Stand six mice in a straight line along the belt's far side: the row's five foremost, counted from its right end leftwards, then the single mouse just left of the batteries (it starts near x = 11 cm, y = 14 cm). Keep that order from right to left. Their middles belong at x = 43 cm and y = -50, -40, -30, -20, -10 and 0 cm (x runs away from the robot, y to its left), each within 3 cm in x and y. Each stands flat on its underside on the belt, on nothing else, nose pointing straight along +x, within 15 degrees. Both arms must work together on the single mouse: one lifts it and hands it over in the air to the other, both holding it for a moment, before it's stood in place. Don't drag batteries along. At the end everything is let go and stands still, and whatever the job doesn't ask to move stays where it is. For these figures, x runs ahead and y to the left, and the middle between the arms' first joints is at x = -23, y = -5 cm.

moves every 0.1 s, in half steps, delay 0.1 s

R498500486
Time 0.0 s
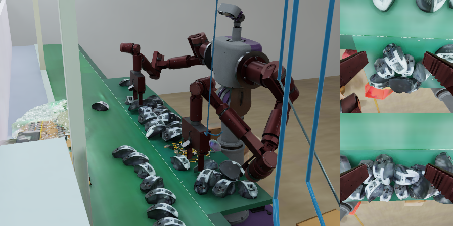C520 R452681788499600501465499594092e474654858 L521680595501600501463500593092e582662562

R494500475500502502500 L498494500
R493502448500506502500 L498494500
R490504425500508502500
R489504401499506504500
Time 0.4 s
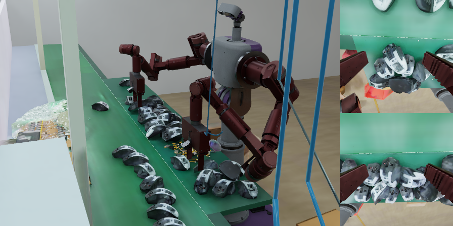C520 R451682777499600500468499595092e469655849 L521680595501600501463500593092e581662562

R487504386499508506500
R488504378499508506500
R489506376499508504500e474510378
R487506376499508504500e482510377
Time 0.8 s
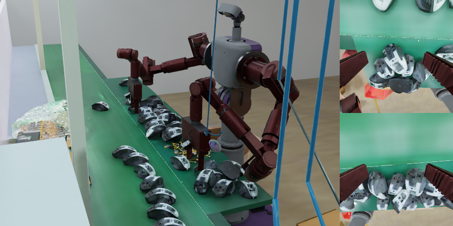C520 R449684755496600499473500596092e463657830 L521680595501600501463500593092e581662562

R489506376499508504500
R488504378499508504500
R488504378499510506500
R486504378499510506500e510494382
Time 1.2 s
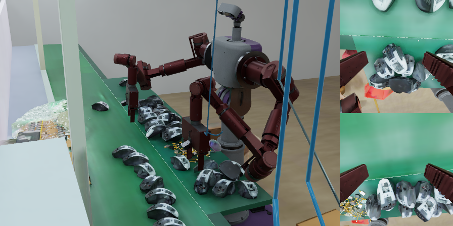C520 R446686729494600499480500598092e461657806 L521679595501600501463500593092e581662562

R486504378501508504500e519496379
R491506377501508504500
R491504377499510506500
R490504379499510506500
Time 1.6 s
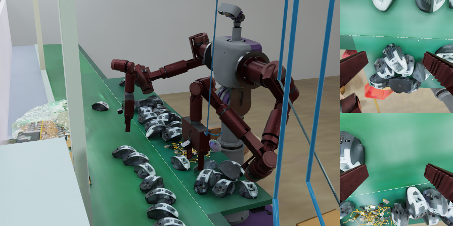C520 R444688703490600499487500599092e465655782 L521679595501600501463500593092e581662562

R490504379499508504500
R492504395499508504500
R495502412501508504500
R496500438
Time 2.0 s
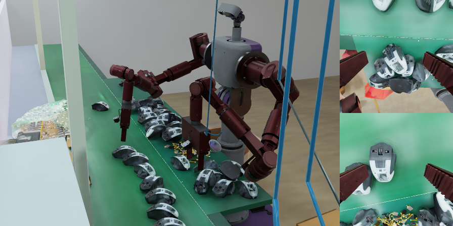C520 R441689677486599499493500600092e478652757 L521679595501600501463500593092e581662562

R501500458
R497498483
hold
R498498502
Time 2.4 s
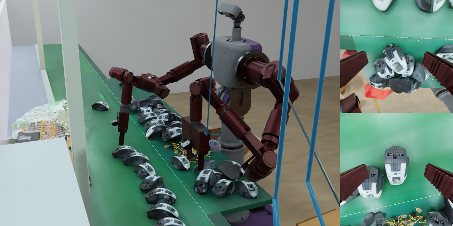C520 R441690672486599499494500600092e484650749 L521679595501600501463500593092e581662562

R498496502
R497496504
hold
hold
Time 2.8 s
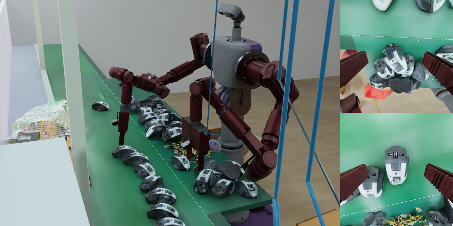C520 R441689672486599499494500600092e484651749 L521679595501600501463500593092e581662562

hold
R500510500500502500500
R500520500
R502542500500506500500
R502560500500508500500
R502558500
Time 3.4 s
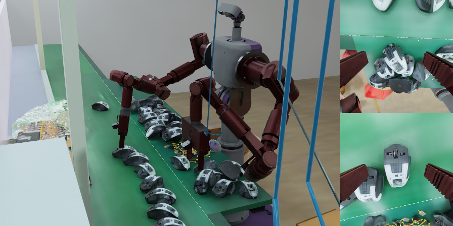C520 R441697671486599499497500600092e486653749 L521679595501600501463500593092e581662562

R502548500
R502534500
R500524500
R500512500500500500495
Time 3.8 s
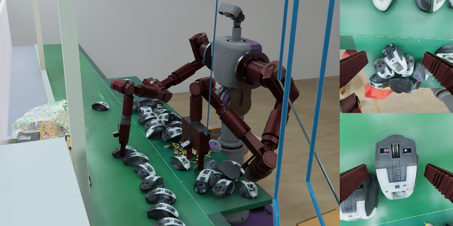C520 R442704671487599500497500600092e487657750 L521679595501600501463500593092e581662562

R500502502500500500495
R500500500500500500493
R500500500500500500493
R500500500500500500493
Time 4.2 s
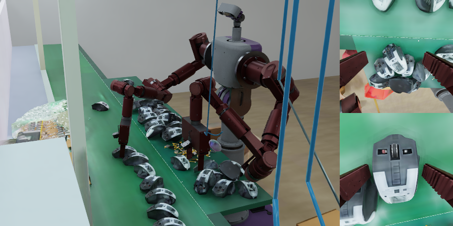C520 R442705671486599500498500600083e488657750 L521679595501600501463500593092e581662562

R500500500500500500493
R500500500500500500493
R500500500500500500493
R500500500500500500493
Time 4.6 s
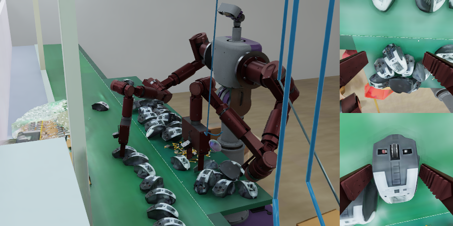C520 R442705671486599500498500600074e488657750 L521679595501600501463500593092e581662562

R500500500500500500493
R500500500500500500493
R500500500500500500495
R500500500500500500495
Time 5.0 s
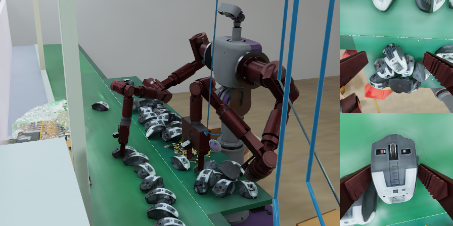C520 R441705672486599500498500600069e487657750 L521679595501600501463500593092e581662562

R500486500500500500506
R500472500
R500446500
R500426500e494472485
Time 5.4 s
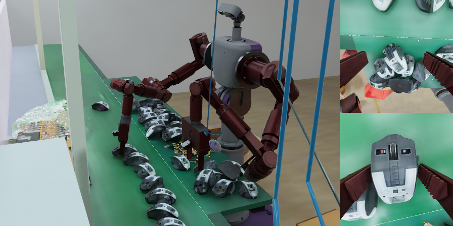C520 R441701672486599501498499600069e487656750 L521679595501600501463500593092e581662562

R498438498e498476486
R500458498
R500480500
R500494500
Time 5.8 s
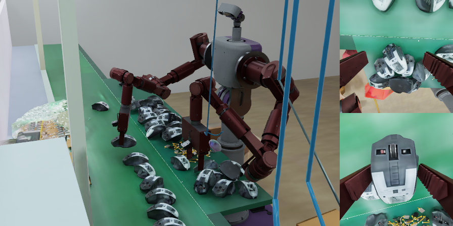C520 R441690672486599500498500600069e485651748 L521679595501600501463500593092e581662562

hold
hold
R492502511
R483502526500498500500
R466506557500494500500
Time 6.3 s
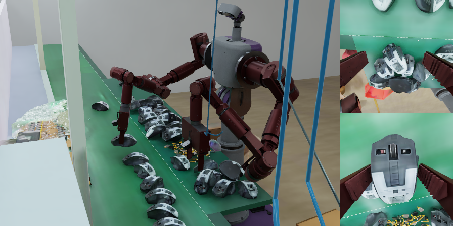C520 R440690674486599500497500600069e484653751 L521679595501600501463500593092e581662562

R452508579500490500500
R438510601500490500500
R432510612500490500500
R429512620500490500500
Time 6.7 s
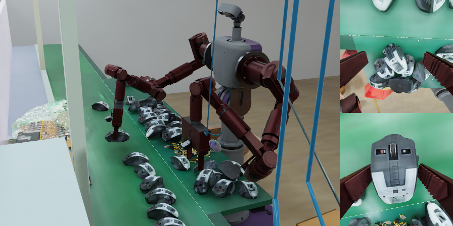C520 R429691691486599499489500599069e479658762 L521679595501600501463500593092e581662562

R429512618500488500500
R427510617500488500500
R427510617500488500500
R429510618500490500500e483514574
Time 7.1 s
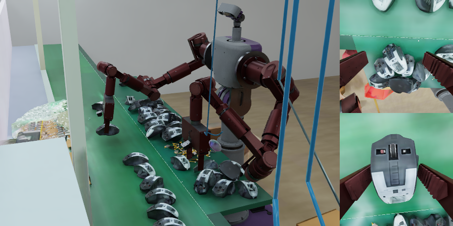C520 R413694718486599498478499598070e471663782 L521679595501600501463500593092e581662562

R429510618500490500500e486510571
R429510616500488500500
R429510618500488500500
R429510618500490500500
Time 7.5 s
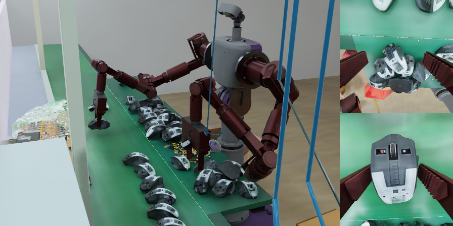C520 R399695740486599496470499595070e468664796 L521679595501600501463500593092e581662562

R429508618500490500500
R432508612500490500500
R435508609500490500500
R457522574500494500500
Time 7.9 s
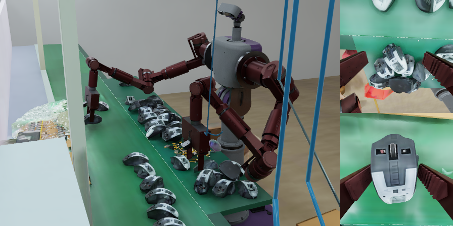C520 R383698766487599495460499592070e465662810 L521679595501600501463500593092e581662562

R477536541500498500500
R491534515e509514495
R497524504e510514488
R500512498498500500519
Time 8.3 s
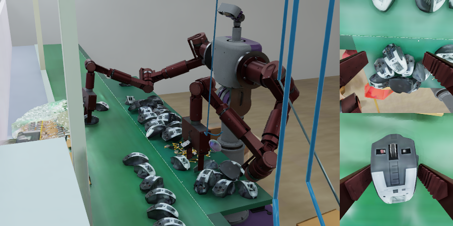C520 R380704772487599495459499591070e465662813 L521679595501600501463500593092e581662562

R500502500500500500519
R500498502500500500506
hold
hold
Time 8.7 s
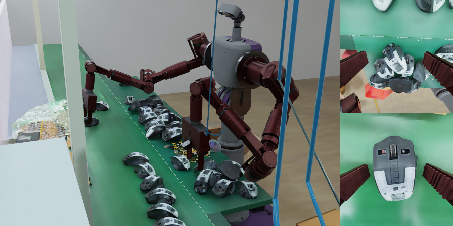C520 R380704772487599494459500591088e465663813 L521679595501600501463500593092e581662562

hold
R500486500
R500472500
R501440494
R504416490
R531440449498504500500
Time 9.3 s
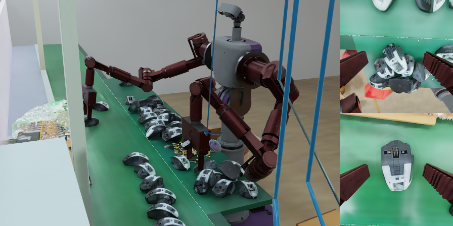C520 R381696771488599494459500591088e464660811 L521679595501600501463500593092e581662562

R561476407496510497500
R574498389497510495500e522526429
R574500389497508495500e527526425
R576502387496508497500
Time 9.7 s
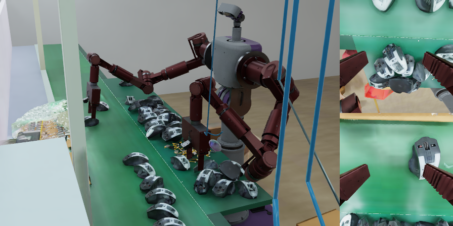C520 R394690750489599493466503594088e466662799 L521679595501600501463500593092e581662562

R576502387496508497500
R574502387496508497500
R574500387496510497500
R574500389496510497500
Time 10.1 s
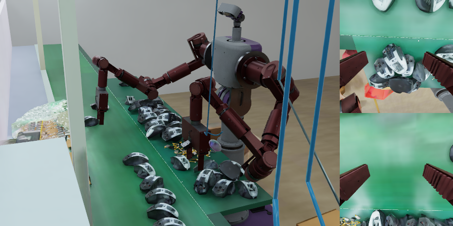C520 R408690729490599491473506596088e471665786 L521679595501600501463500593092e581662562

R576502389496508497500
R576502387496508497500
R574500387496508497500
R574500387496508497500
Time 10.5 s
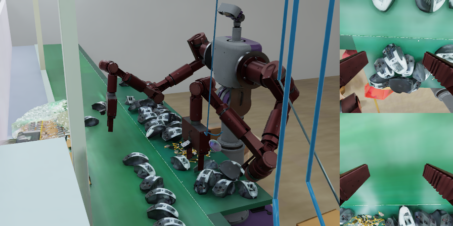C520 R424690706492599489481509598088e479665771 L521679595501600501463500593092e581662562

R576500387496508497500
R576500389496508497500
R574500389496510497500
R574500387496510497500
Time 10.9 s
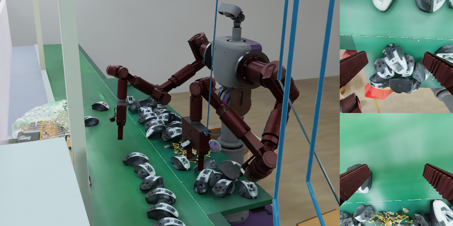C520 R439690682493599487488512599088e487662756 L521679595501600501463500593092e581662562

R576500387496508497500e528468446
R568498402496506497500e520468457
R555498416496506499500
R541500440
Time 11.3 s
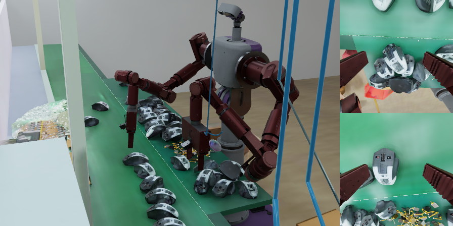C520 R454691660494599485495515599088e493656745 L521679595501600501463500593092e581662562

R527498460498502500500
R513498482
R503500494
R500500500
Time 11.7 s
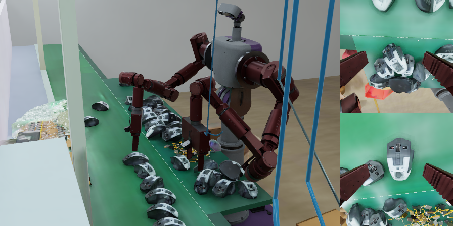C520 R458690653493598484497516599088e496653741 L521679595501600501463500593092e581662562

hold
R500516500
R498532500500502500500
R498554502
R498568502500502500500
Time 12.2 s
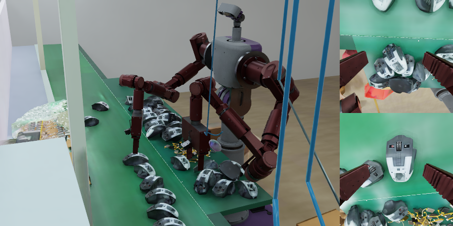C520 R459696652494598483497517599088e497656742 L521679595501600501463500593092e581662562

R500554502
R502534500e492508511
R500514500500500500495e488502508
R498504502500500500495
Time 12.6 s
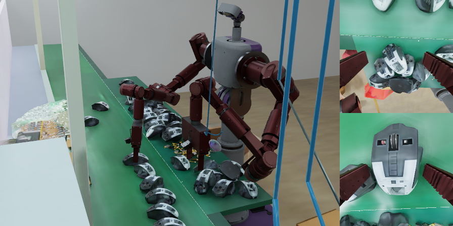C520 R459705653493598484498516599087e497659744 L521679595501600501463500593092e581662562

R500500500500500500493
R500500500500500500493
R500500500500500500493
R500500500500500500493
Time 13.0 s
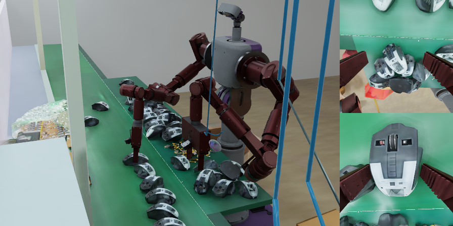C520 R459705653493598484498516599076e497659744 L521679595501600501463500593092e581662562

R500500500500500500493
R500500500500500500493
R500498500500500500493
R500500500500500500493
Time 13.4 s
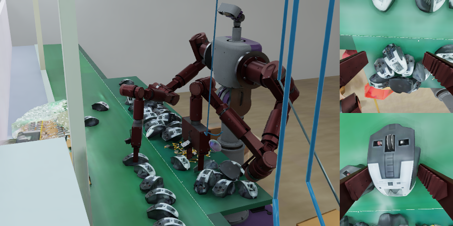C520 R459705653493598484498516599069e497659744 L521679595501600501463500593092e581662562

R500500500500500500495
R500500500500500500495
R500486500500500500506
R500472500
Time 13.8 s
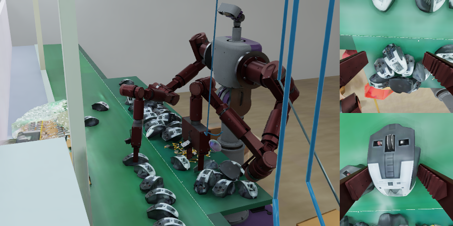C520 R459705653493598484498516599069e497659744 L521679595501600501463500593092e581662562

R498446500
R500426500
R500438498
R498458498
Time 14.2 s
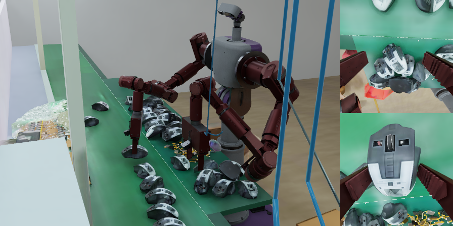C520 R458692653493598484498516599069e494654743 L521679595501600501463500593092e581662562

R500480500
R500494500
hold
hold
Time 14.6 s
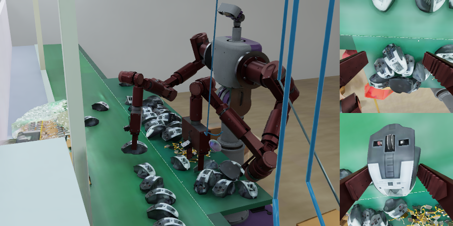C520 R458690653493598484498516599069e493653742 L521679595501600501463500593092e582662562

hold
R492500511
R484502524500498500500
R468504545500494500500 Le517468472
R455506563500492500500 Le520458465
R439508585500492500500 L501500496
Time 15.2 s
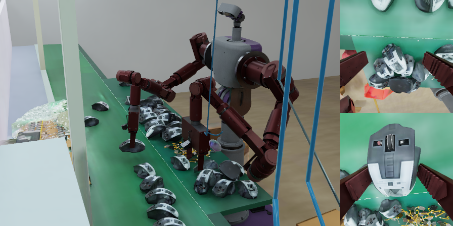C520 R452690662493598484494516599069e490656748 L521679594501600501463500593092e583659559

R430510598500490500500
R428510603500490500500 Le517466474
R428510603500488500500 Le520458469
R426510603500488500500e457516576 L491500505500506498500
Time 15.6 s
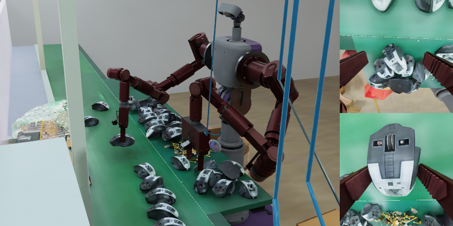C520 R437692682495598483485516598069e482662762 L521679594501600501463500593092e582655558

R428510603500490500500 L479506517503514494500
R427508605502490500500 L451512536504530489500
R427508605502490498500 L430516551503544484500e408460517
R426508603500490500500 L412518564501556480500e381444532
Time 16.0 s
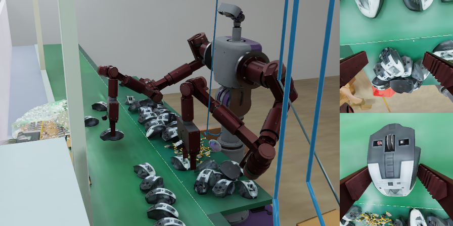C520 R422694704497599484476515596069e474664777 L512682601509600501485500599092e570652562

R426508603500490500500 L399520568500562476500
R428508603500490500500 L394520573498564475500
R428508603500490500500 L394520571494564477500
R428508603500488500500 L393520569490562478500e377422603
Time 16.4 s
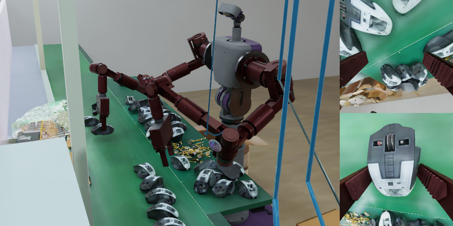C520 R409696723498599484469515594069e469663790 L493686615524597493528499596092e546644575

R428508603500488500500 L393520567487562480500e387418617
R436506588500492500500e483486538 L403516554487554483500
R446504576500494500500e487486526 L415516546488546488500
R465504551 L438512528491530494500
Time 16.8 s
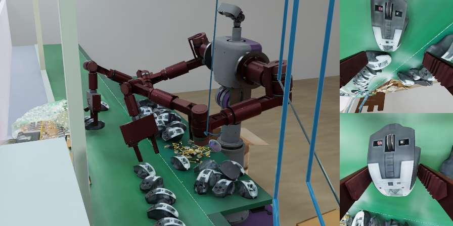C520 R395697743500599484461515591069e464660800 L473690630532591473568498573092e525632599

R476502534500498500500 L459506513492518499500
R487500518 L478504496496506501500
R497498504 L488502488
L493502483
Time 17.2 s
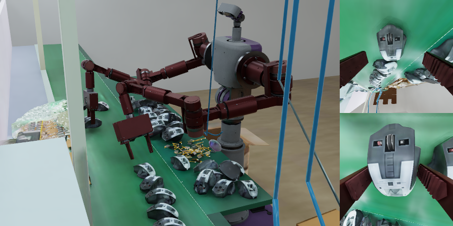C520 R391698749500599484460515590069e463659802 L467691635530589465578499563092e519629612

L493502483
L493502485
L493502483
L496502489
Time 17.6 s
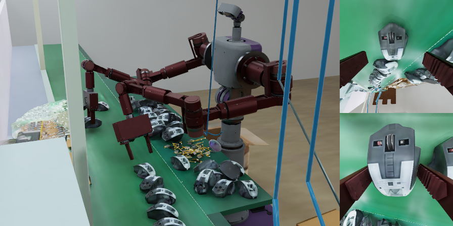C520 R391698749500599484460515590069e463659802 L466691634530589465577500564092e520628611

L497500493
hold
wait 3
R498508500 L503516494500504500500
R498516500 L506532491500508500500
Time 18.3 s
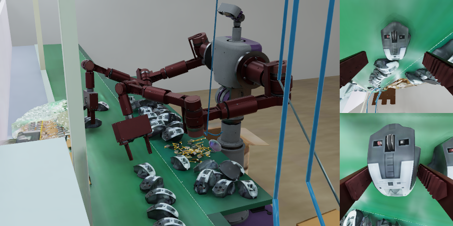C520 R390698749500599483460515590069e463659802 L466692632529589465577501564092e520629610

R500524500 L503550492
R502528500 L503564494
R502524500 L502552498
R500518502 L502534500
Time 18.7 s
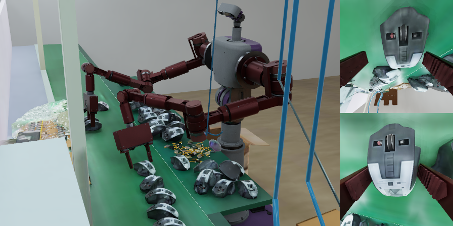C520 R390702749500599483460515590069e464661802 L467701632528589464579500562092e521633609

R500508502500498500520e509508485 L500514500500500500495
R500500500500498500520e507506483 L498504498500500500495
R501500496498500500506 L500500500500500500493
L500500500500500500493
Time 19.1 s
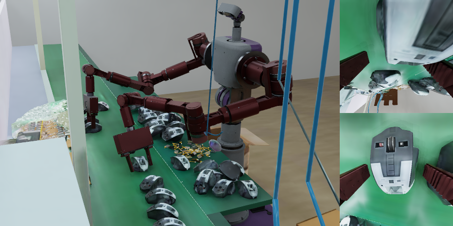C520 R390704749500599483459515590088e465662801 L467704631528589464579500562087e522634610

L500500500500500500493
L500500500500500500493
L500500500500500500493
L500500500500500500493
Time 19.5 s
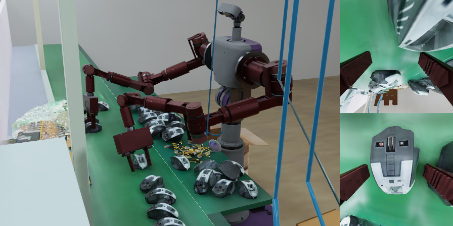C520 R390704749500599483459516590088e465662801 L467704631528589464579500562077e522634610

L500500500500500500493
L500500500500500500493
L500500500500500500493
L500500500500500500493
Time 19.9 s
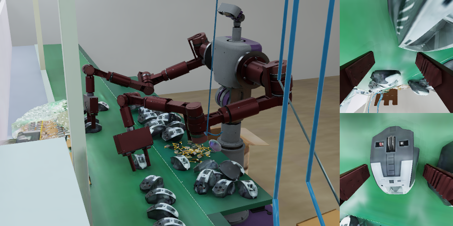C520 R390704749500599483459516590088e465662801 L467704631528589464579500562067e522634610

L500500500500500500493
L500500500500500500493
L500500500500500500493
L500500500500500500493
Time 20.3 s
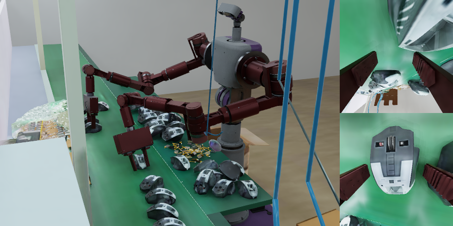C520 R390704749500599483459516590088e465662801 L467704631528589464579500562056e522634610

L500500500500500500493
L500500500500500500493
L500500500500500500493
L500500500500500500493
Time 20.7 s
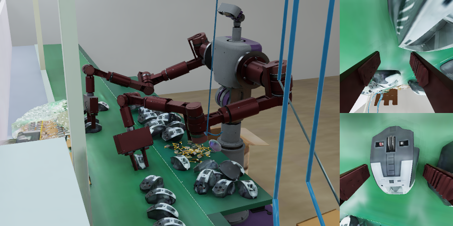C520 R390704749500599483459516590088e465662801 L467704631528589464579500562046e522634610

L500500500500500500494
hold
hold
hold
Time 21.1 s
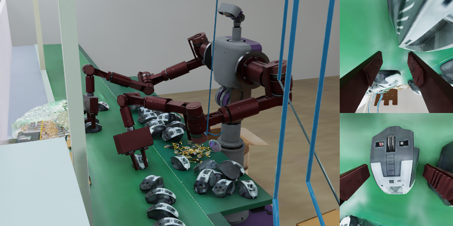C520 R390704749500599483459516590088e465662801 L467704631528589464579500562041e521634610

L500488500500500500540
L500474500500500500540
L500448500500500500524
L498426502500500500505
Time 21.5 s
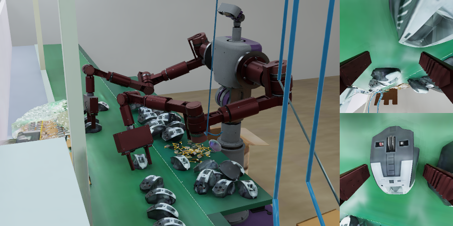C520 R390704749500599483459516590088e465662801 L467699631529589464579500562084e521632611

L486444546500514500500
L474472591500528500500
L473488601500530500506
L477496589500526500506
